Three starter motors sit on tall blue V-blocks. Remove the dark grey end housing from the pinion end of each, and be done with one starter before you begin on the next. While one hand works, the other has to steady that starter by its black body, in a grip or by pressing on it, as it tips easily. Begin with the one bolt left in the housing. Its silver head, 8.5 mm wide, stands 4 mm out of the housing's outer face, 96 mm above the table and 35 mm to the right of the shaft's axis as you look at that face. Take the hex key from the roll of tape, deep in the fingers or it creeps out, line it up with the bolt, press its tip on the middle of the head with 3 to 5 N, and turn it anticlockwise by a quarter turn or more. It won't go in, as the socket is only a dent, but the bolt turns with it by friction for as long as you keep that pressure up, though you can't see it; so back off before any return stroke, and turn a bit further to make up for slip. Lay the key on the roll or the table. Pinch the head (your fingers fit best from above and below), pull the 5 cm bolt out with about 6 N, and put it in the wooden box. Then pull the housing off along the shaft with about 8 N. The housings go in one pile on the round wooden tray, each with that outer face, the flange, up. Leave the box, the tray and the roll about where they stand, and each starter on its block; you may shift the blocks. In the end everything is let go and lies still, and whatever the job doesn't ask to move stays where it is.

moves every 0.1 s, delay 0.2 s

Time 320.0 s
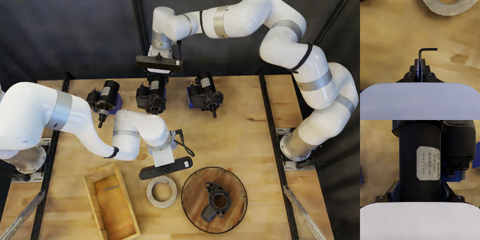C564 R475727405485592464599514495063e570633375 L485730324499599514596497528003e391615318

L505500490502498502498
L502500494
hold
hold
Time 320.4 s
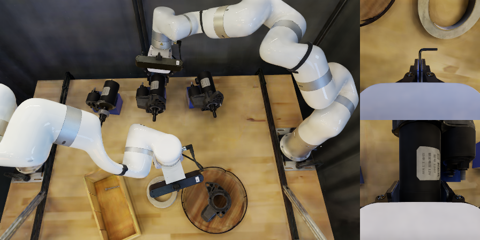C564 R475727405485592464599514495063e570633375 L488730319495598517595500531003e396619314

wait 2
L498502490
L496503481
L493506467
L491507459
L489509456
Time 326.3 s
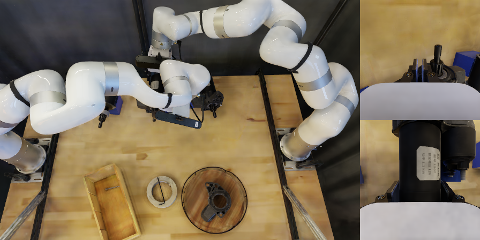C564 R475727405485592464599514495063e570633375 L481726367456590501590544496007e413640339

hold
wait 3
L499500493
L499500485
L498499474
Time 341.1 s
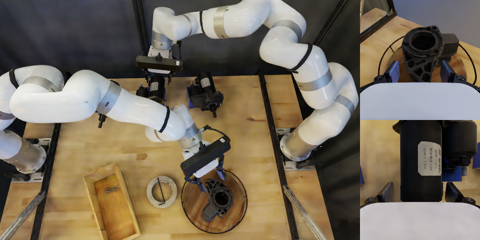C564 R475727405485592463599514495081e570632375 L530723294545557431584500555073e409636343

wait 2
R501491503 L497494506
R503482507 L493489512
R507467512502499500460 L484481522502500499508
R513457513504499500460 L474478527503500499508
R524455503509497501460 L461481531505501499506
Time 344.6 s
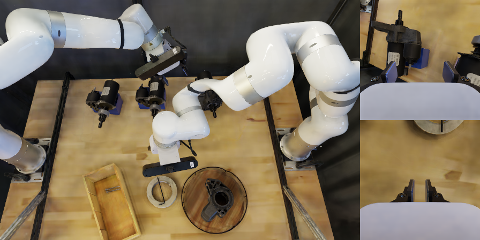C564 R479727323491598520597503526017e578614337 L505706399547586481587458525080e388621356

R482505487507497500500 L539520530509501498500
R491502497504499500500 L528513522507501499500
R497501499 L519510515505501499500
L510504507
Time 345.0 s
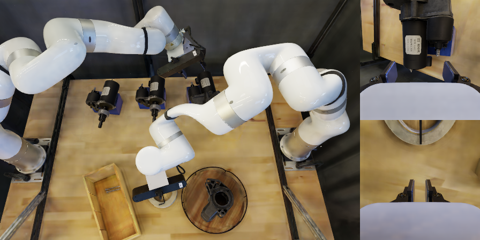C564 R473729318490595529595501530017e570620332 L518713409548587490587454518080e398632361

L503502501
hold
hold
hold
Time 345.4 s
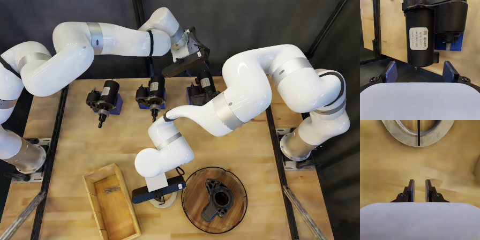C564 R473729319490595529595501530017e570620331 L520714411549587491587453516080e401637362

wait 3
R503502492 L503507501499500501508
R505503484 L505515503499500501508
R510506471 L509524502500500500506
R512508463 L513529500
R514509460 L512526497
R513508461 L510521498
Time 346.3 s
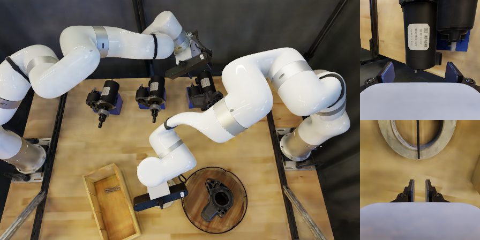C564 R477731308490595530596501529017e569621328 L524722411549587491587453516088e404643363

R510511468 L505510499
R508516474 L502503499
R506521486
R503523494
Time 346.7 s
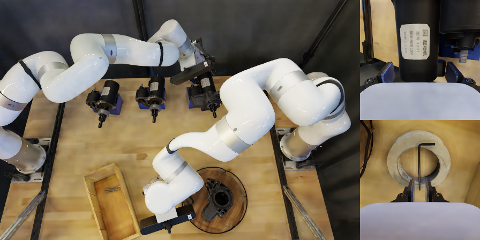C564 R481737294490595529595501530017e568624323 L526727411549587491587453516088e407648364

R501522499
R501521500
R501511499501500499483 L500500500499500500460
R501503500501501499483 L500500500499500500460
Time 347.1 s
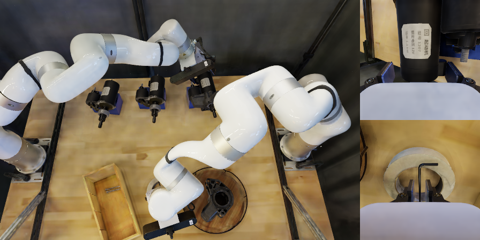C564 R482745293490595529595501530017e565626321 L526727411549587491587453516088e407648364

R499499499499500501492 L501499500500500500460
L501499500500500500460
L501499500500500500460
L501498500500500500460
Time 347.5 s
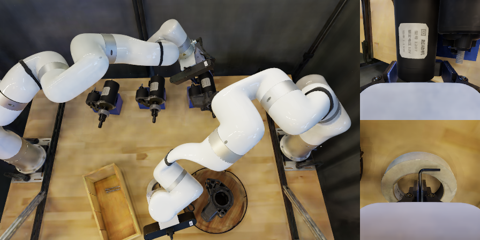C564 R482746293490595530595500530003e565627321 L526727411548587490587454516077e407649364

hold
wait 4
R500492500
R500483500
R506478505500504498498
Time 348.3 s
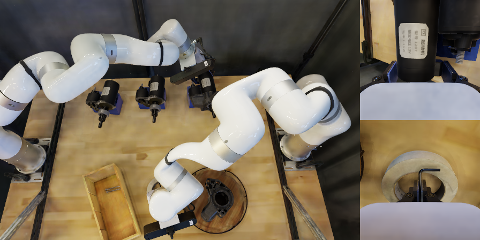C564 R482745293491595530595500530003e566626322 L526727411548587490587454516077e407649364

R513478512500507496498
R524483524499512493498
R534489533498517490498
R540491539498520488498
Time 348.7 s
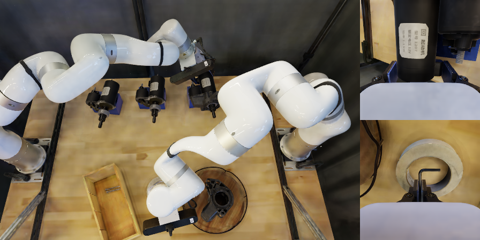C564 R488736298501596530598493519003e569622325 L526727411548587490587454516077e407649364

R543490541498521487498
R543489542499521487498
R544490543499521486498
R544490542498521487498
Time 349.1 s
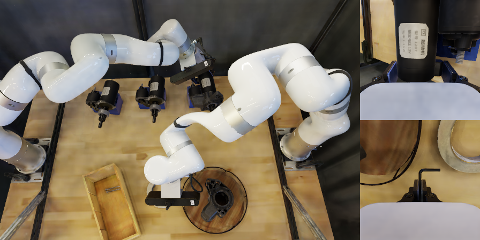C564 R507732316528593522596474488003e574617332 L526727411548587490587454516077e407649364

R542490542498521487498
R536491536499518489498
R530494530499515491498
R522495520499510494498
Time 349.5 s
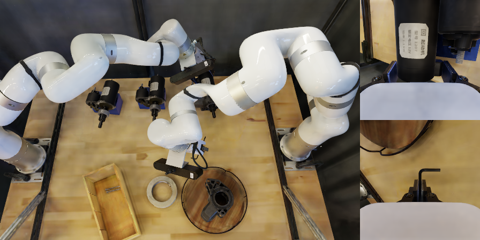C564 R524728333550586508581456462003e579613338 L526727411548587490587454516077e407649364

R514497514500507496498
R506498505500504498498
R501500502
hold
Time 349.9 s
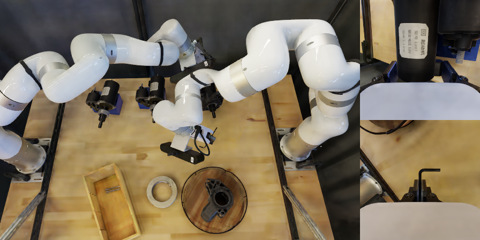C564 R531727339557582501573450453003e581612341 L526727411548587490587454516077e407649364

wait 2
R502501503501496504509
R505501507502493508500
R511499511503488514500
R514500515505483519500
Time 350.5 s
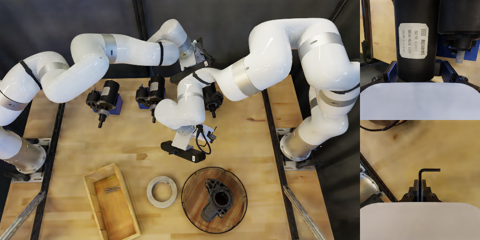C564 R531727341551586505578456456004e587609340 L526727411548587490587454516077e407649364

R520500517506480522500
R522501518505479524500
R524501519505479524500
R525502521506480524500
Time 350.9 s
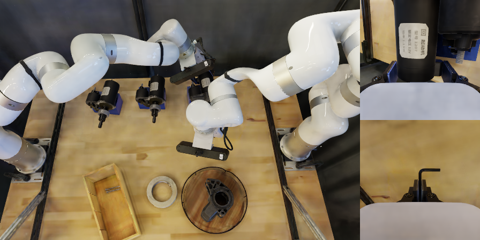C564 R534727348514597522598490482004e611604337 L526727411548587490587454516077e407649364

R523503519505483520500
R520503517504486517500
R511502516502493510500
R508503516501498503500
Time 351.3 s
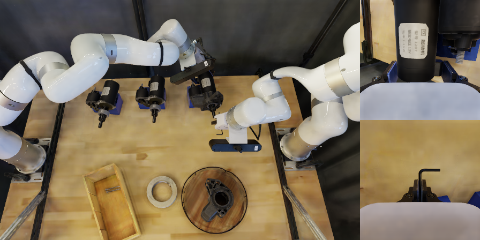C564 R540727356474593528596524511004e635605333 L526727411548587490587454516077e407649364

R500501512
R501502508
R500501505
R500500504
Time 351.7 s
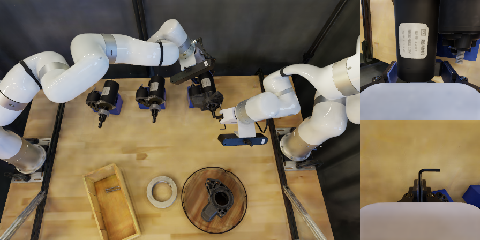C564 R542728361471591528596526513004e639606330 L526727411548587490587454516077e407649364

R500500504
R499499504
R499499503
R499499502
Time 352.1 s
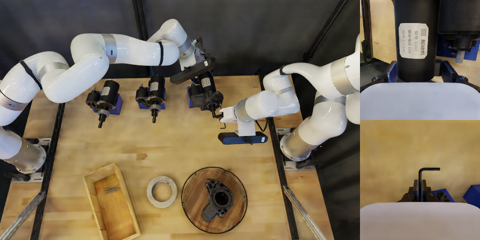C564 R542728362471592528596526514004e638605330 L526727411548587490587454516077e407649364

hold
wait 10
R498499501500501497490
R496498501500501495497
R496498501501500493498
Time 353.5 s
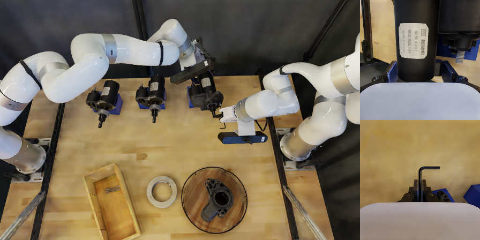C564 R542728362473592528596524513004e637605331 L526727411548587490587454516077e407649364

R497498501502500490498
R497498501502500489498
R497498501501500490498
R498498501501500490498
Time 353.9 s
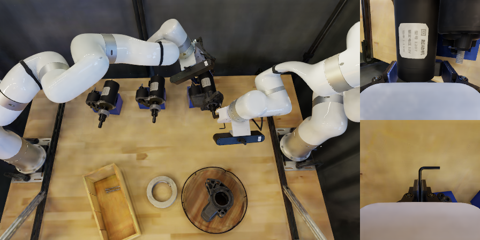C564 R542728362487595530599509513003e632604334 L526727411548587490587454516077e407649364

R498498502502500490498
R497499502502500489498
R498499501501500489498
R498499501501500490498
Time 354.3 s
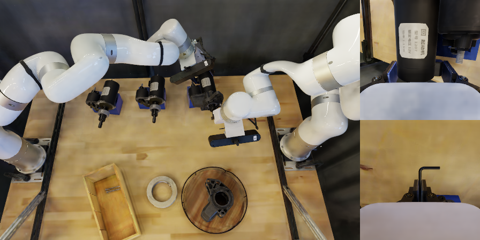C564 R543728363506594532599490513003e623603337 L526727411548587490587454517077e407649364

R498499501502500490498
R497499501502500489498
R497499501501500489498
R498499501501500490498
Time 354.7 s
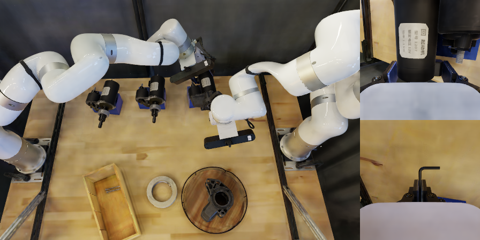C564 R544728363522591534595473512003e613603338 L526727411548587490587454517077e407649364

R498499501501500490498
R498499501502500489498
R498500501502500489498
R498500501501500489498
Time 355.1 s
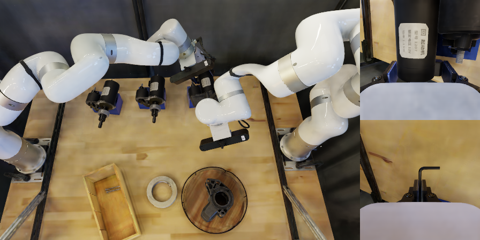C564 R544728363537586537589457512003e603604339 L526727411548587490587454517077e407649364

R498500501501500489498
R498500501502500490498
R498500501502500490498
R498500501501500489498
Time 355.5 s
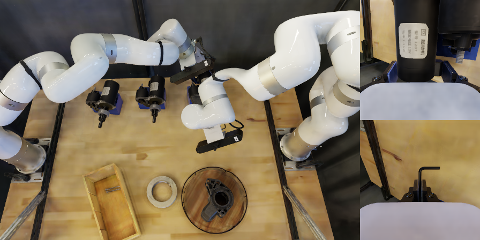C564 R545728363549578538582444510003e593607340 L526727411548587490587454517077e407649364

R498500501501500489498
R499500501501500489498
R499500501501500489498
R499500502501500492498
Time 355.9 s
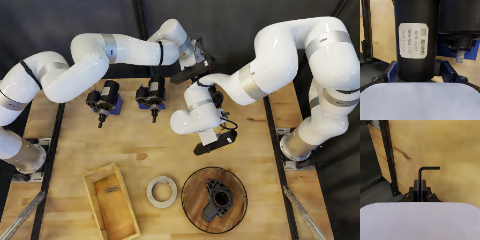C564 R545727363562568540571430509003e584611340 L526727411548587490587454517077e407649364

R500500502501500494498
R500499502501500497498
R500500501
R501500498
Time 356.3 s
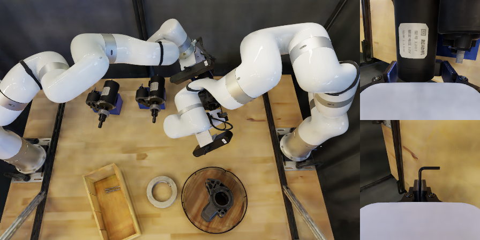C564 R546727363568561541564424509003e578614340 L526727411548587490587454517077e407649364

R501499495
R500500496499500506498
R498501498498500513498
R500500500497500521498
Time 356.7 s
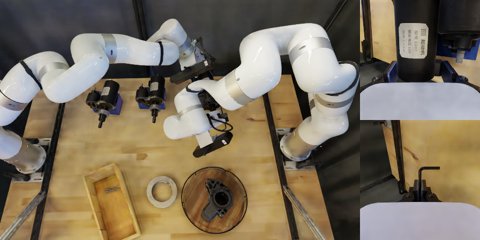C564 R545727362565564540567426509003e582612340 L526727411548587490587454517077e407649364

R500500500497500527498
R503498501497500529498
R503499501497500528498
R504500501497501528498
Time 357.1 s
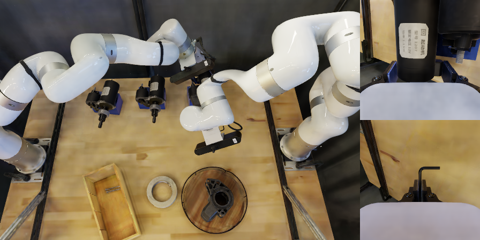C564 R543728361530588536592463513003e605605338 L526727411548587490587454517077e407649364

R504500501496500528498
R505500501496500527498
R504501501496501528498
R504502500497501522498
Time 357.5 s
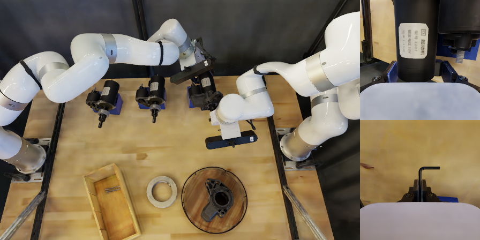C564 R541728361494595531599502514003e626603335 L526727411548587490587454516077e407649364

R507503500498501514498
R503502502499500507498
R503502504
R500501503
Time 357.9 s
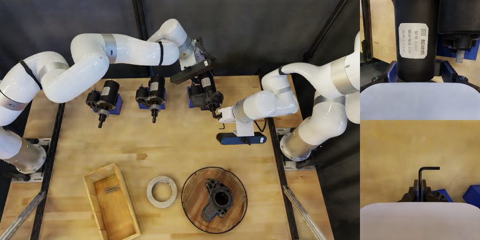C564 R542728362471592528596526513003e638605331 L526727411548587490587454516077e407649364

R500500503
R498499502501500497498
R497498501501500495498
R496498501501500492498
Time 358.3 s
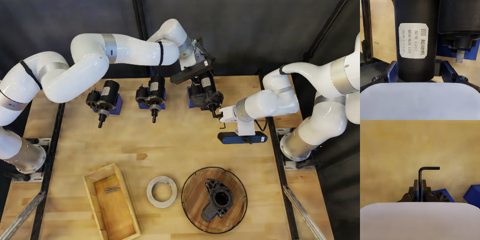C564 R542728362473592528596524513003e637605331 L526727411548587490587454516077e407649364

R497498501501501490498
R497498501501500490498
R498499502502500490498
R498499502502500490498
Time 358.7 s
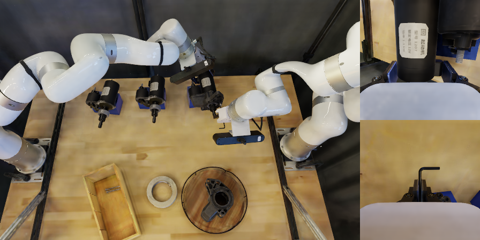C564 R542728362489595530599507513003e631604335 L526727411548587490587454516077e407649364

R498498501501500489498
R498498501501500489498
R498499501502500490498
R498499501502500490498
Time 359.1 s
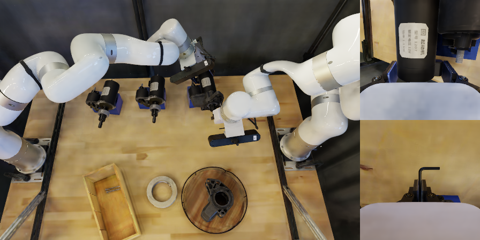C564 R543728363503595532599492513003e624603336 L526727411548587491587454516077e407649364

R498499501501500489498
R498499501501500489498
R498499501502500489498
R498499501502500489498
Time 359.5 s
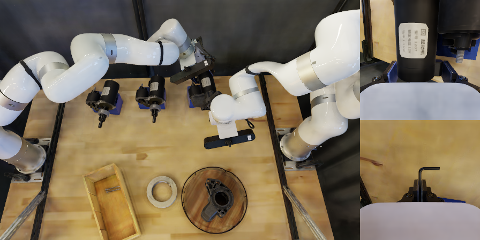C564 R544728363519592534596475513003e615602338 L526727411548587491587454517077e407649364

R498500501501500490498
R498500501501500490498
R498500501502500489498
R498500501502500489498
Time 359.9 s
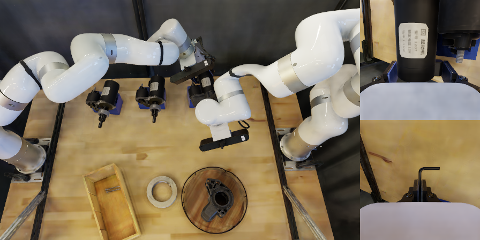C564 R544728363534587536590459512003e604604339 L526727411548587491587454517077e407649364

R498500501501500489498
R498500501501500489498
R498500502501500489498
R498500502501500489498
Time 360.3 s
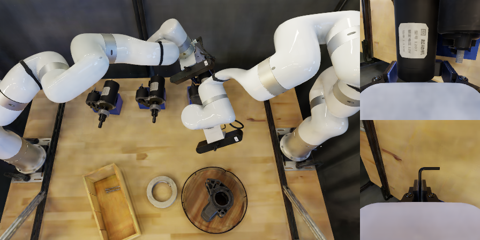C564 R545728363549578538582443511003e593607340 L526727411548587491587454517077e407649364

R498500501502500490498
R499500501502500490498
R500499502502500489498
R500499502501500491498
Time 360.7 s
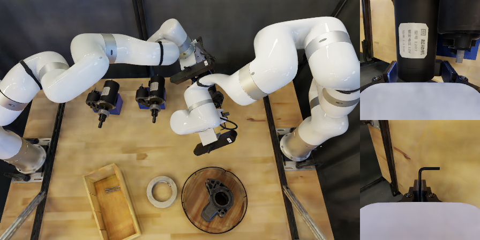C564 R545727363561568540571430509003e584611340 L526727411548587491587454517077e407649364

R500500502500500494498
hold
R500500502
hold
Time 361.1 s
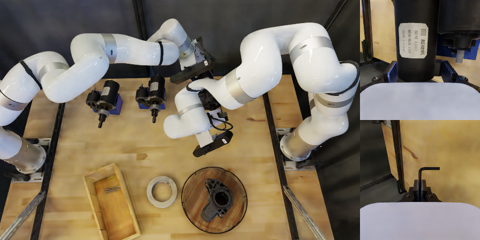C564 R546727363568561541564424509003e578614340 L526727411548587491587454517076e407649364

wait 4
R500499494
R500499487
R489494480498497505498
R478489478497494509498
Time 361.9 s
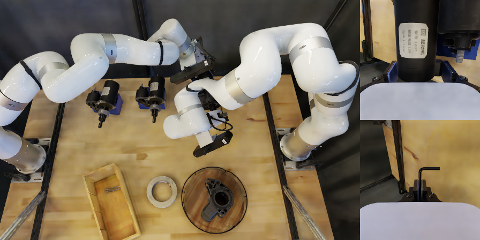C564 R546727361568561540564424508003e579613340 L526727411548587491587454516076e407649364

R467482474495492513498
R460479469494491515498
R455478466494490517498
R454482465493490517498
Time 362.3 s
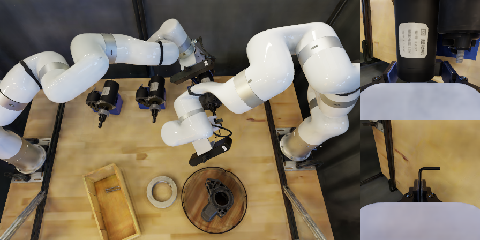C564 R533720350552574542575437520003e584611337 L526727411548587490587454516076e407649364

R454489464493490517498
R454496464493490517498
R455506464493489517498
R456513465493489517498
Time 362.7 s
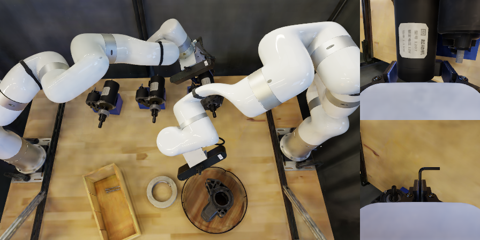C564 R513716335524589539584461538003e588609335 L526727411548587490587454516076e407649364

R461521467494490515498
R462526468494491514498
R468525472495492511498
R475522477496493509498
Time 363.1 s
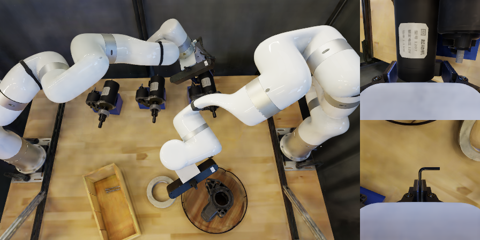C564 R493723320494595531583488554003e585610334 L526727411548587490587454516076e407649364

R482515484497496507498
R489510490498498504498
R494505495
R499502498
